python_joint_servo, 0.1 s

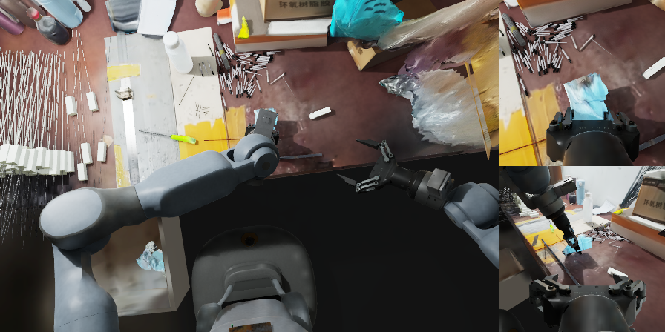R joints -14 -4 -56 105 61 12 -28, 400 -299 853, 51 66 -56, 79 -61 0, 103. L joints -9 -78 67 -82 -123 26 -58, 529 -105 738, 39 -16 -91, -38 -92 0, 46. Camera 334 -26 1646, 9 -2 -100, -13 -99 1
right.servo_j([-0.240, -0.076, -0.969, 1.837, 1.062, 0.214, -0.493])
right.gripper.move(0.103)
left.servo_j([-0.164, -1.363, 1.177, -1.429, -2.139, 0.455, -1.020])
left.gripper.move(0.046)

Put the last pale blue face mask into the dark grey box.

left.servo_j([-0.170, -1.361, 1.179, -1.442, -2.139, 0.452, -1.018])
left.gripper.move(0.036)
